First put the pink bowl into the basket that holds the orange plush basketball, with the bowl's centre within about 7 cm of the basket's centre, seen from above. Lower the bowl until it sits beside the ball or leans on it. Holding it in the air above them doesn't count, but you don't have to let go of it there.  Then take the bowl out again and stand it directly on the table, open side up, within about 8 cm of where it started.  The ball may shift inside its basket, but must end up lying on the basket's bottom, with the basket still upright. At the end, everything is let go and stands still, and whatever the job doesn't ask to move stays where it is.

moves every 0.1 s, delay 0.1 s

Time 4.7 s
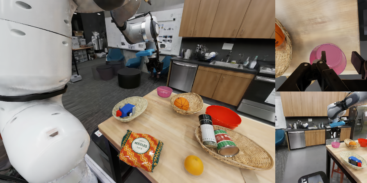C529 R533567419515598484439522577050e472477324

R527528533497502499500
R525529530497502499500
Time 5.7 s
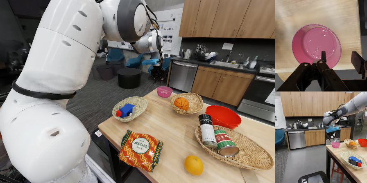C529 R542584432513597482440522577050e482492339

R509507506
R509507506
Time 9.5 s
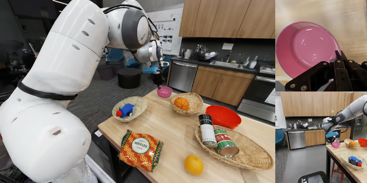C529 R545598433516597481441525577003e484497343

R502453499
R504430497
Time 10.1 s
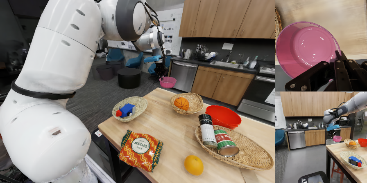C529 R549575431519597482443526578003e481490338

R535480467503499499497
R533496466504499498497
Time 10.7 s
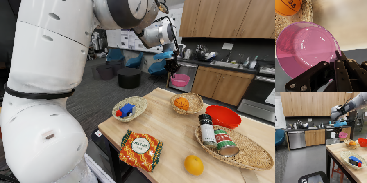C529 R565568418524596487445524580003e482484329

R523499478504497497497
R521499480503497497497
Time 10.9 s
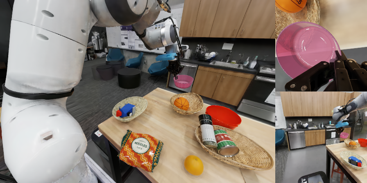C529 R569569414526596489446523581003e482482327

R518498484503497497497
R516498487502497497497
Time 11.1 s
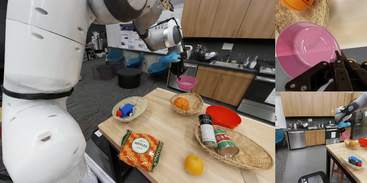C529 R573569410527596491446523581003e482481324

R514497489502497497497
R512497491502497498497
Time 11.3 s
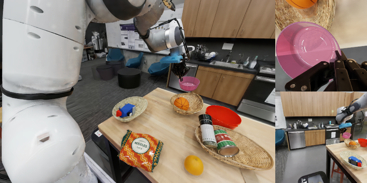C529 R575570409528596492447523581003e482480323

R510496493501497498497
R509496495501498499497
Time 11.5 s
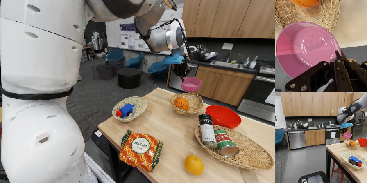C529 R577570407529595493447522582003e482480322

R508496496
R508496497501497499497
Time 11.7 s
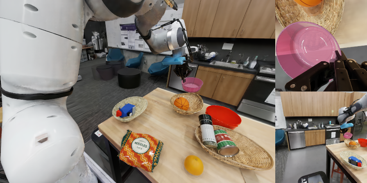C529 R578570406530595493447522582003e482480322

R508496497501497498497
R507496498501497499497
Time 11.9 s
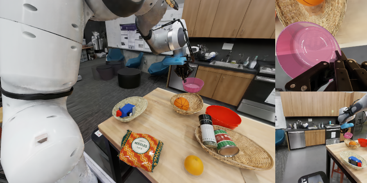C529 R579570405530595494447522582003e482480322

R504496499
R503495501
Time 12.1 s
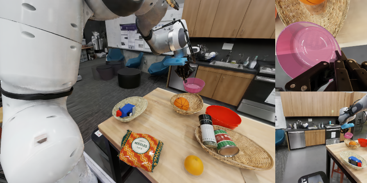C529 R580570404531595494447522582003e482479321

R502495502
R502495503
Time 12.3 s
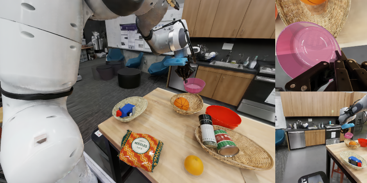C529 R580570404531595494447522582003e482479321

R502495503
R501496503
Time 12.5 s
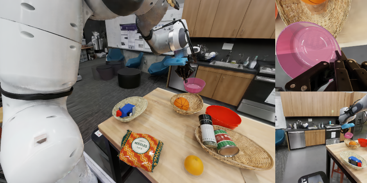C529 R580570404531595495446522581003e482479321

R501497502
R501498502
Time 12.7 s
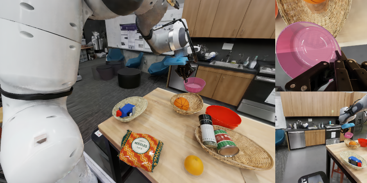C529 R580569404531595495446522581003e482479321

R501499502
R501500502
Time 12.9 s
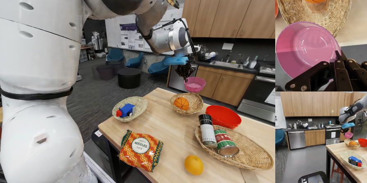C529 R580569404531595495445522581003e482479321

R501500502
R501500502
R501500502
hold
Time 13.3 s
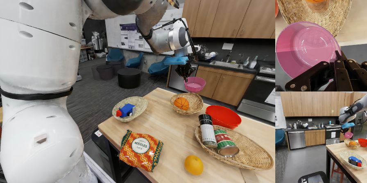C529 R581569404532595495445522580003e482479321

R500502501
R500502501
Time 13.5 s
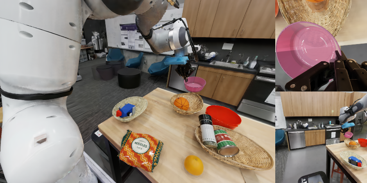C529 R581568404532595495445522581003e482479321

R500502501
R500511501
R500520500
R500528500
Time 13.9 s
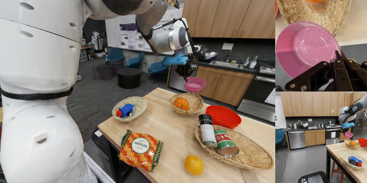C529 R581569404531595495445522581003e482479321

R500532499
R497528495
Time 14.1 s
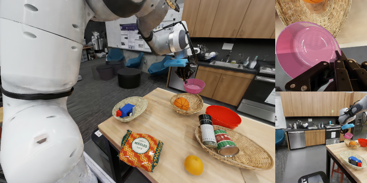C529 R581573405531595495445522580003e483480322

R495522490499501500497
R493515486
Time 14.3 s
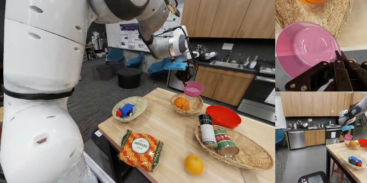C529 R581577404530595495444522580003e484481323

R492510484498501501497
R491510484497501503497
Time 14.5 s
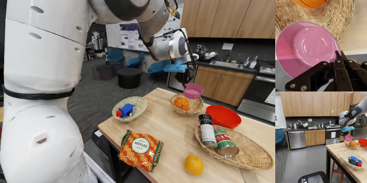C529 R580580403529595494444522580003e484481323

R491511483495501505497
R490511484493501507497
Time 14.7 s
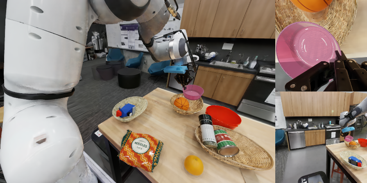C529 R580581401528596493444522580003e485481323

R491512485493500508497
R493511489493500508497
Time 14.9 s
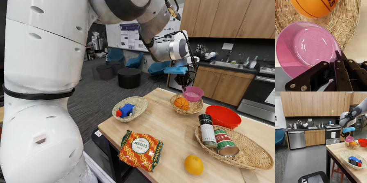C529 R579583399525596490444523580003e485481323

R496507494495500506497
R497507496495500505497
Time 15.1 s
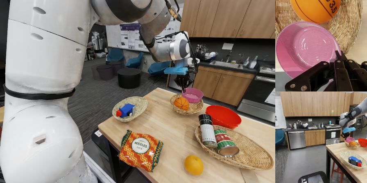C529 R578585397522597488443523579003e486482323

R497507497495500505497
R496508496494501506497
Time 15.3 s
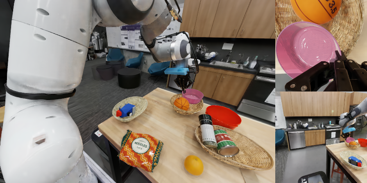C529 R578586397520597486442523578003e486483324

R496508497495501506497
R497506498496501505497
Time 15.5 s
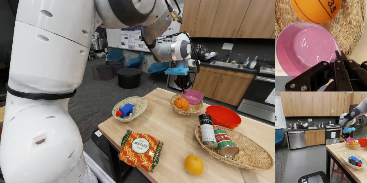C529 R578587396518597484442524578003e487484325

R497505499497500503497
R497504499498500502497
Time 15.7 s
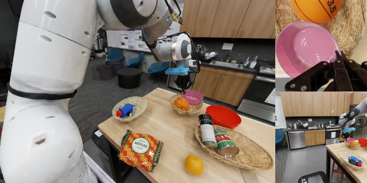C529 R578587396517597483442524578003e488485325

R496504499
R496504499
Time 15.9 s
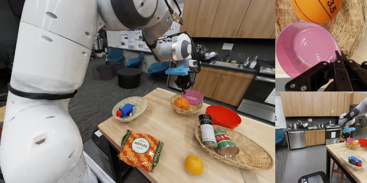C529 R578587396517597482441524577003e488485325

R496504499
R496503499
R497503500
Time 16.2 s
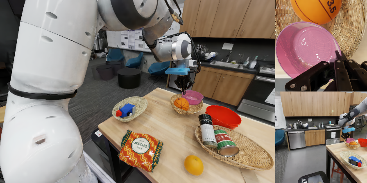C529 R578587396516597482441524577003e488485326

R498503500
R498502500
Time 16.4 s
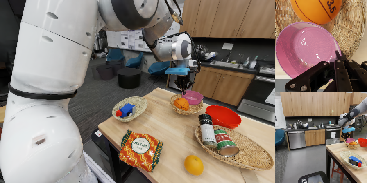C529 R577587396516597482441524577003e488485326

R498502500
R499502500
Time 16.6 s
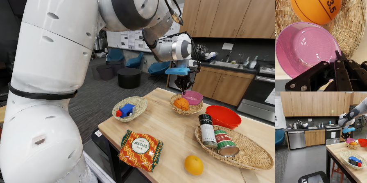C529 R577587396516597481441524577003e488485326

R499502500
R499502500
R499502500
R499502500
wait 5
R499482500
R499463500
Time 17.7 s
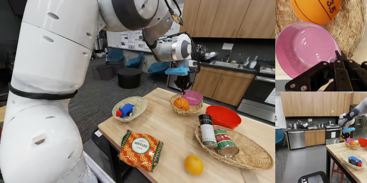C529 R577588396515597481441524577003e488485326

R497445503
R496430506
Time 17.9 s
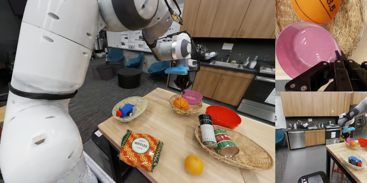C529 R576586396515597480441524577003e488485326

R488435514
R480447523
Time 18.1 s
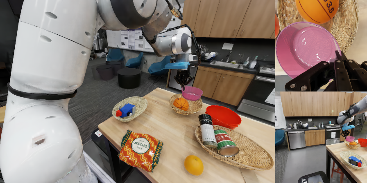C529 R576578398514597480441525577003e487484325

R476462527
R473476531
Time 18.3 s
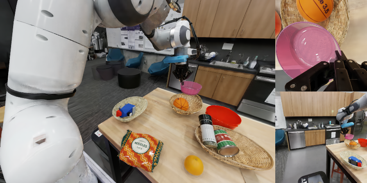C529 R571571402514597481440524576003e485483325

R473483532
R473486534501503499497
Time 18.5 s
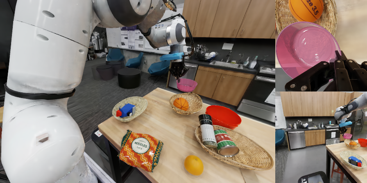C529 R567570406514597481439524576003e484483326

R483487525501503499497
R484487527501503498497
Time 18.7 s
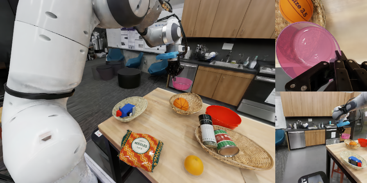C529 R561570412514597481439524576003e483484328

R484487529501503498497
R480487534501503498497
